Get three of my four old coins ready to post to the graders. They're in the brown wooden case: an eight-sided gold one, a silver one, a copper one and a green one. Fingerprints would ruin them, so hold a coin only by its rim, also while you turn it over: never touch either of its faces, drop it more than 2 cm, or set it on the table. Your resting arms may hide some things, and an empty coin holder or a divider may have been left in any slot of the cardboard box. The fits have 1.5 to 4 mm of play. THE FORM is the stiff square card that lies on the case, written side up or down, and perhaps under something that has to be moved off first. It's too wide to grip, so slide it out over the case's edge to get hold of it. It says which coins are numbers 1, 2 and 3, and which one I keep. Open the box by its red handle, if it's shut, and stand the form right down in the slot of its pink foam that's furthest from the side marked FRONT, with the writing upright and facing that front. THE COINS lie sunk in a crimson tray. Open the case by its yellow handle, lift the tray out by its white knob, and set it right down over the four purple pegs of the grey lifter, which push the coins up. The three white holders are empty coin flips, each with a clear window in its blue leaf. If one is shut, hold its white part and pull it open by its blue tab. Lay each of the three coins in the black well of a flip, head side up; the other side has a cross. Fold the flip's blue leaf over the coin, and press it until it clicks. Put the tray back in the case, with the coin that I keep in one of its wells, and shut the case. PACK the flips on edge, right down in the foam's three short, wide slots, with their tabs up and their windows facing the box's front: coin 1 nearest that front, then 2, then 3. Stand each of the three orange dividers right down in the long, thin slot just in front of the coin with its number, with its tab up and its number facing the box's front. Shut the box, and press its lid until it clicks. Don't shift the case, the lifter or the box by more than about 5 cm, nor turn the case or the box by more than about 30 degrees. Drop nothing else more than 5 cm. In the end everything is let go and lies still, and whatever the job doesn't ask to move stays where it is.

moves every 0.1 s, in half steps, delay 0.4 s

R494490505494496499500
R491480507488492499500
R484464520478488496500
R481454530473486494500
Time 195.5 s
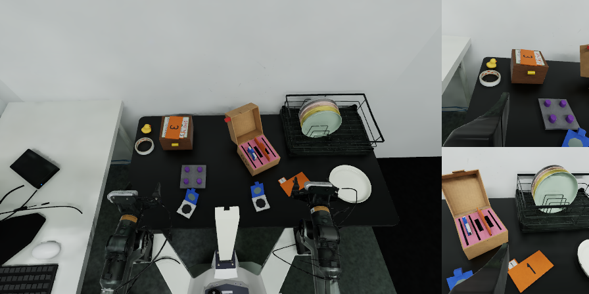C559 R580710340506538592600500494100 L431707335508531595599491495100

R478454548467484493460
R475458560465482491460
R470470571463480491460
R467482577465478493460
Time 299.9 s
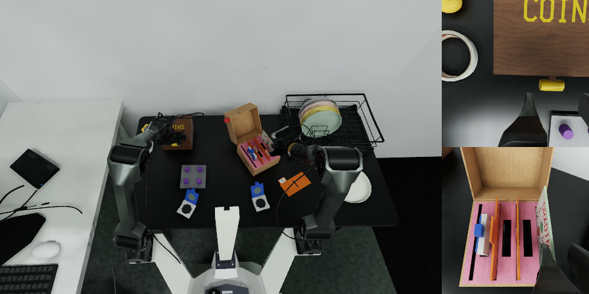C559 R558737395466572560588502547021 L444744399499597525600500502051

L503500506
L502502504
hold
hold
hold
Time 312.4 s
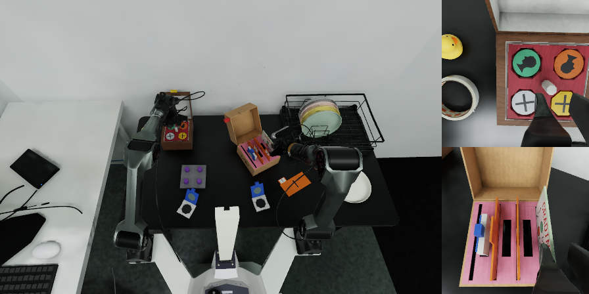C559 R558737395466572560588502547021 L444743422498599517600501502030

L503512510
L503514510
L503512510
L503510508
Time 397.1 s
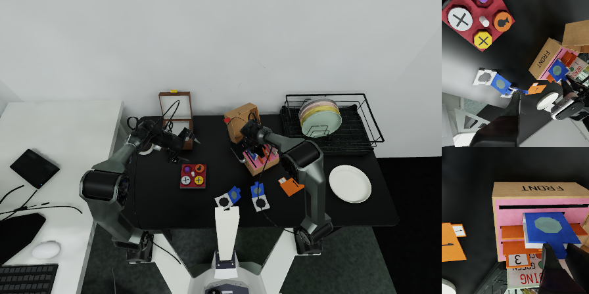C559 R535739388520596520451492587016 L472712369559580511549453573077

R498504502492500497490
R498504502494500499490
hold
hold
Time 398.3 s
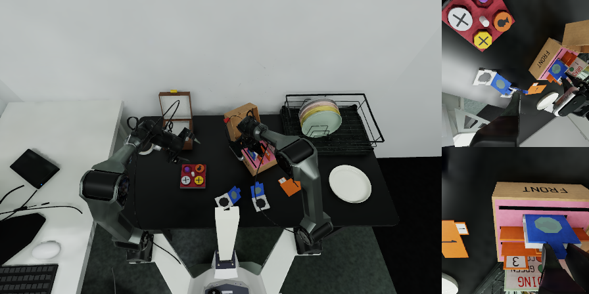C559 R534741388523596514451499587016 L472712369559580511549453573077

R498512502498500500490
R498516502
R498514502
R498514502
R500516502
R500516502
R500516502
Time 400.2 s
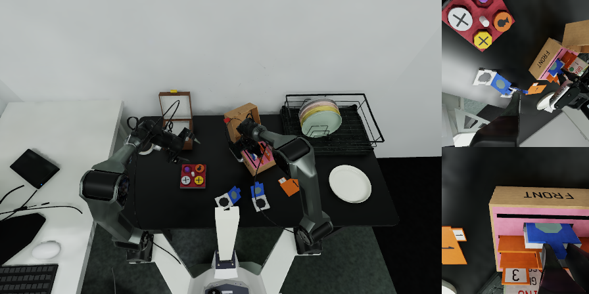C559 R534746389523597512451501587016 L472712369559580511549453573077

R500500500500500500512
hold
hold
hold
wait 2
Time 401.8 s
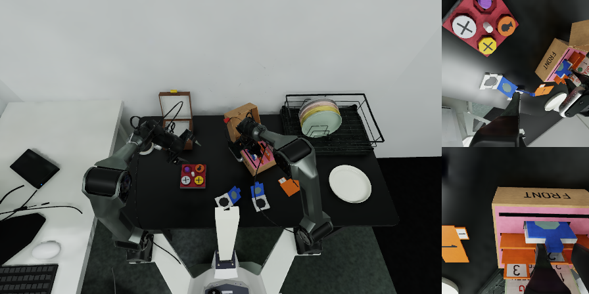C559 R533740388521597512453499588029 L472717370555583507560455567077

R572470477503534510500 L505528508511534515487
R561474482503530508500 L505524506509530513494
R557474485503530508500 L505528506511534513500
R553476485503528508500 L505532508511538515500
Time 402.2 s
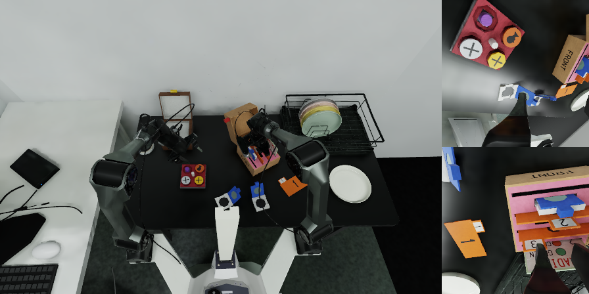C559 R543734385520598509468498595029 L472723370549587501575458552059

R539482488503520506500 L503538510514544519500
R522488496502512504500 L503542512514546519500
R508494499502506502500 L503542512514546519500
R504496500 L503542512516546519500
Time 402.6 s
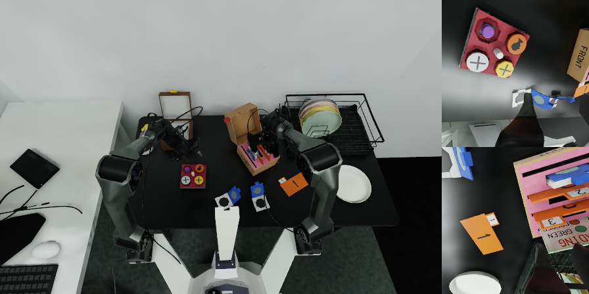C559 R553730381517598507484496599029 L472728371541591496586463536053

R504496500 L503540514516546519500
R504494500 L505540514516546521500
R504496502 L505540514514546521500
R504498502 L505542514514544519500
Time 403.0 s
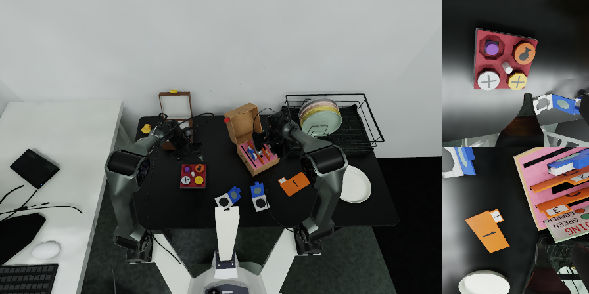C559 R555729381516598506488496599029 L472736372530595492595471512053

L505542516514544519500
L505538516514542517500
L505524514511532513500
L505520512511528511500
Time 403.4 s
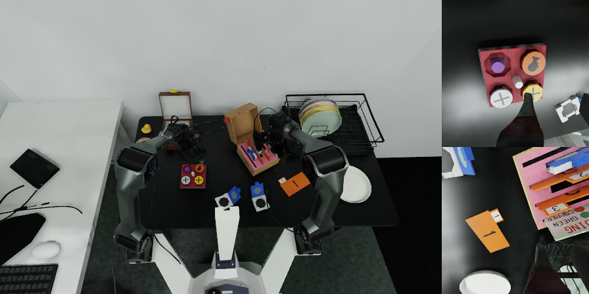C559 R556729381516598507489495599029 L472744373517598492597482486053

L507518511511526509500
L507518511509524509500
L507516509509522507500
L505508510507516505500
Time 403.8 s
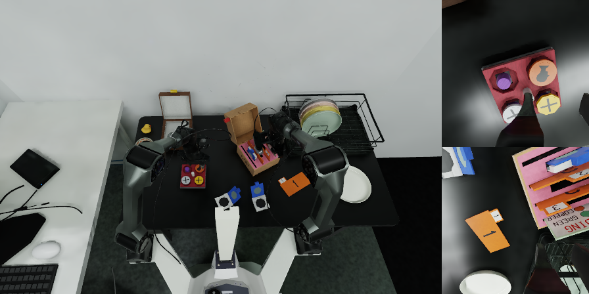C559 R556729381516598507489495599029 L472750374508600495594491468053

L507508509507516505500
L507510507507516505500
L507512509507518505500
L507508507506516503500
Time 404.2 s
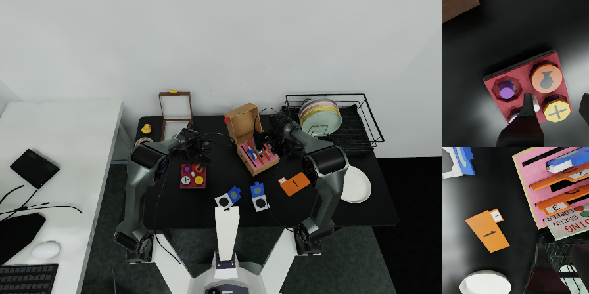C559 R556729381516598507489495599029 L472753375503600497591496458053

L507502507504510502500
L507498505502506502500
L506498503
L506498503
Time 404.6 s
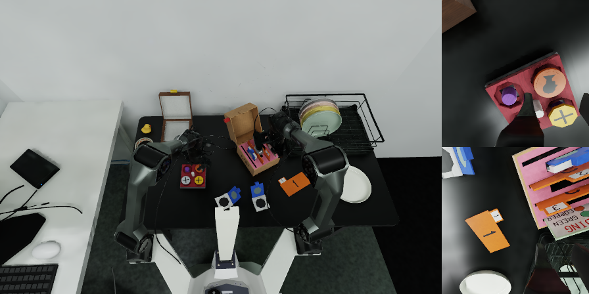C559 R556729381516598507489495599029 L472755375499600499587500451053

L504496504
L504496502
hold
hold
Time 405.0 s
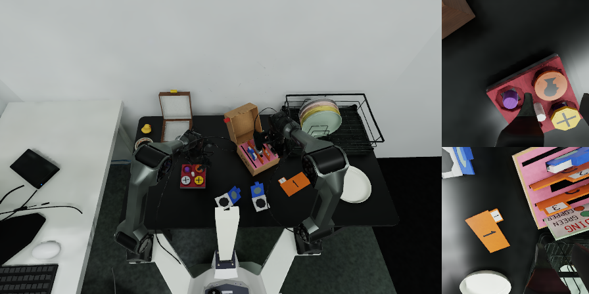C559 R556729381516598507489495599029 L473755376499600500586501450053

hold
hold
hold
L498508498
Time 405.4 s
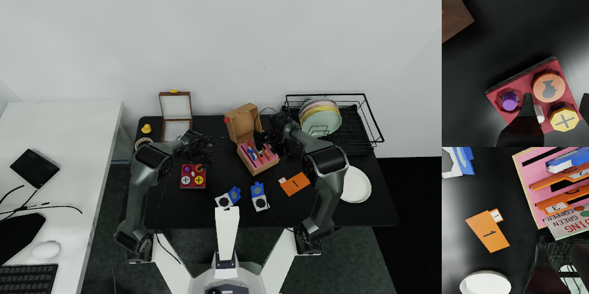C559 R556729381516598507489495599029 L474755377499600501586501449053

L496518498
L496526498
L496528496
L496528498
L496522498
L496520498
L496520498
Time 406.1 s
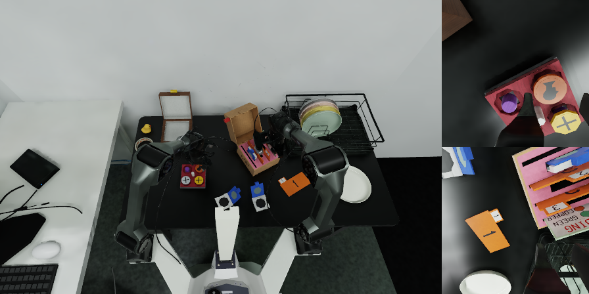C559 R556729381516598507489495599029 L473757376499600500586501449053

L496518498
L496516498
L496514498
L496512498
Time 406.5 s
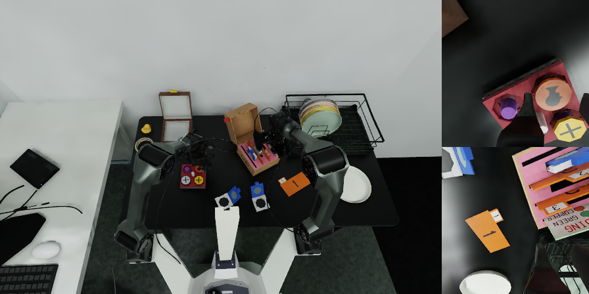C559 R556729381516598507489495599029 L473760376499600500586501449053

L496508498
L496506498500498500495
L496506498500498500495
L496506496500498500490
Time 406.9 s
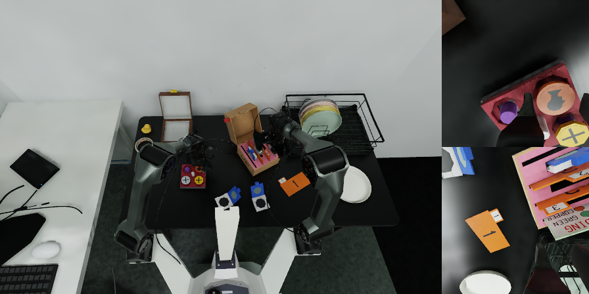C559 R556729381516598507489495599029 L474762376499600500586501449053

L496504498500500500490
L496504498500500500490
L498502500500500500490
L498500500500500500495
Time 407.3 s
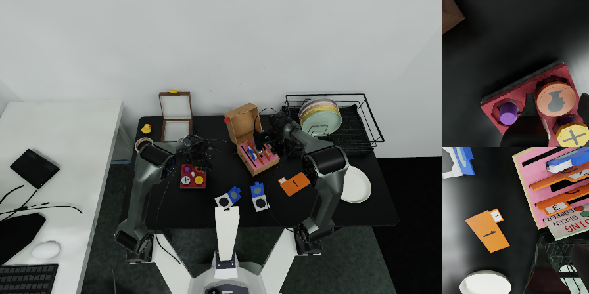C559 R556729381516598507489495599029 L473762376499600500586501449046

L498500500500500500495
L500500500500500500495
L500500500500500500505
hold
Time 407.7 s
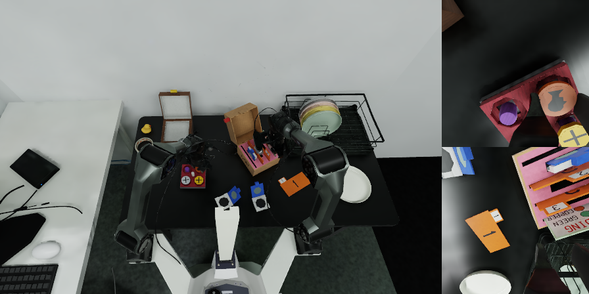C559 R556729381516598507489495599029 L473762376499600500586501449041

hold
R515494489502510504500 L500488500
R530490479503520506500 L500474500
R549484467505532508500 L500464500
R561482460505540510500 L500454500
R559482460505540510500 L518458480500510500500
R549484465505536510500 L539466462498520502500
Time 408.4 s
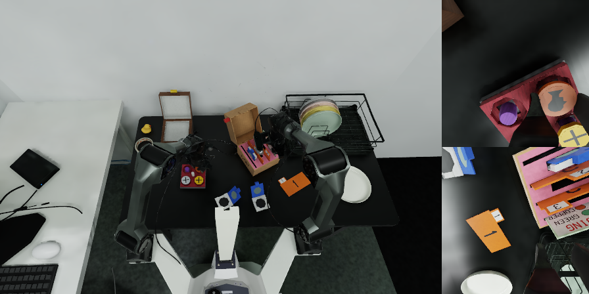C559 R558728379515599507493494600029 L473762376499600500586501449041

R528492479503522506500 L555478443496528504500
R511496493502510504500 L562486430494532505500
L560490428495534507500
L554494427495534507500
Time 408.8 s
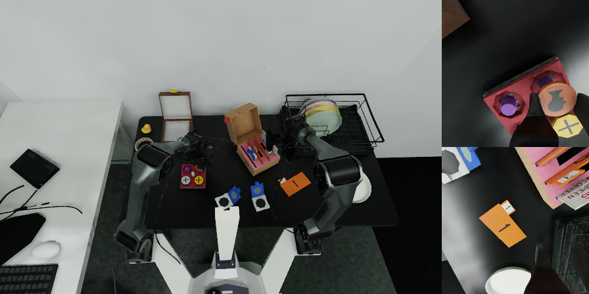C559 R567725373512599507515492598029 L475757375499600501584501446041

L550500427495534507500
L549504425494532505500
L535500447496524504500
L535502447496524504500
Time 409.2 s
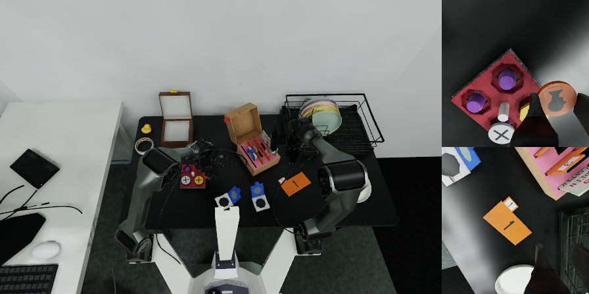C559 R569724372510599507520491598029 L485757363496600499573502432041

L539506442496524504500
L540508436496526504500
L533510443496524504500
L526512453496520504500
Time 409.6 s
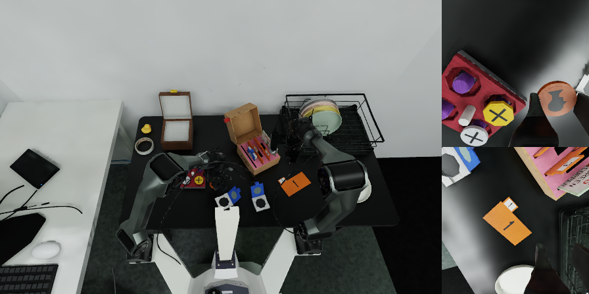C559 R569724372510599507520491598029 L492758353493600497562502421041

L521512464496516504500
L519510470498514502500
L518508474498512502500
L516506480498510502500
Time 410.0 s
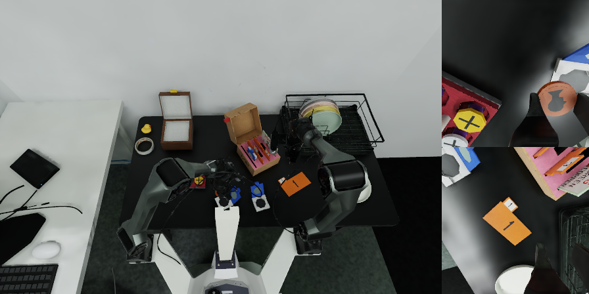C559 R569724372510599507520491598029 L498760344491600496551502414041

L513506485498508502500
L513506491
L514508495
L514510497
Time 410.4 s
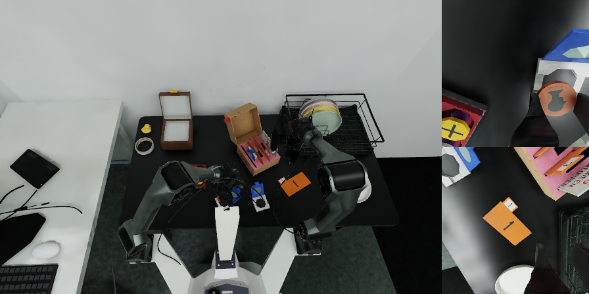C559 R569724372510599507520491598029 L499762339489599495545501411041

L512508499
L512502501
L510498501
L510496501
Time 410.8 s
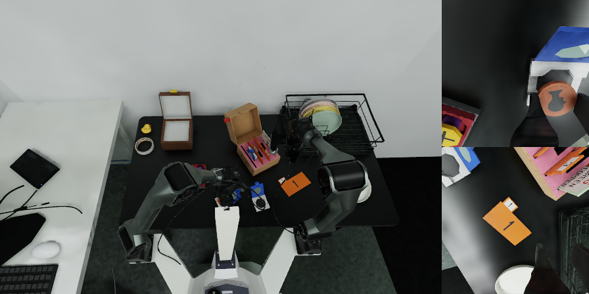C559 R569724372510599507520491598029 L500765338487599495543501410041

L510494501
L510494501
L508496501
L506496499
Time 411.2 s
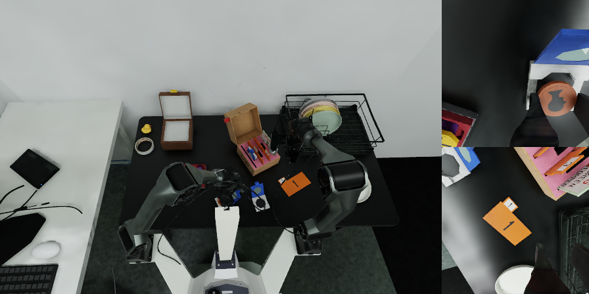C559 R569724372510599507520491598029 L500766338488599495543501410041

hold
hold
hold
hold
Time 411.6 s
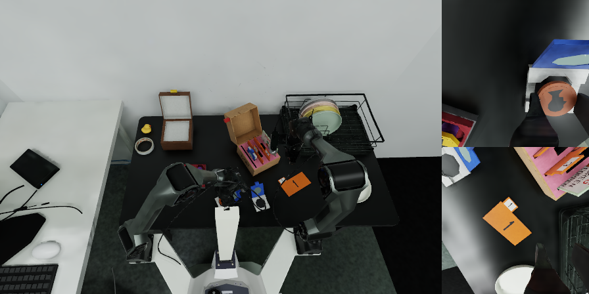C559 R569724372510599507520491598029 L501765338489599496543501410041

L498502500
L496504500
L494508501
L494512501
L492514499
L492514499
L492512499
L492508499
L492506499
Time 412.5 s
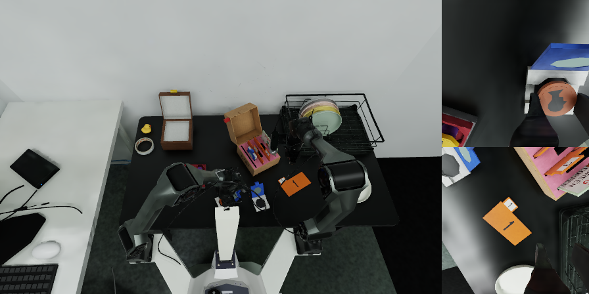C559 R569724372510599507520491598029 L502766338489599496542501409041

L492506499
L492506499
L492506499
L494504501
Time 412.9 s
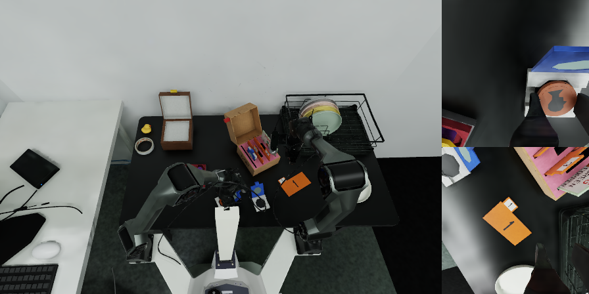C559 R569724372510599507520491598029 L502767338489599496542501409041

L496502500
hold
hold
hold
hold
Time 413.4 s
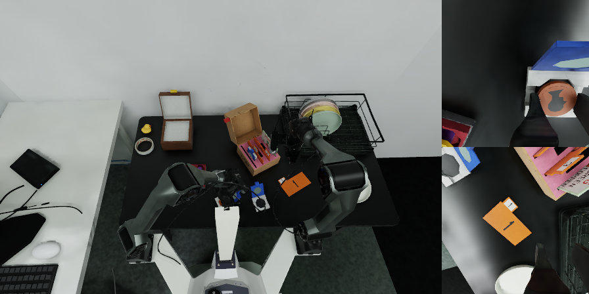C559 R569724372510599507520491598029 L501767338488599495542501409041

L502498502
L506498503
L508500503
L513500507
L515500507
L512502505
L508500503
L506498501
L504500500
L504500500
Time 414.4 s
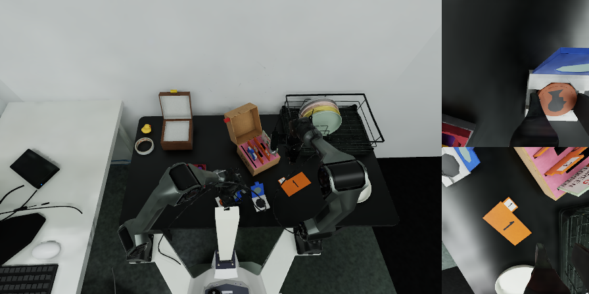C559 R569724372510599507520491598029 L502768339489599496542501409041

L504498500
hold
hold
hold
hold
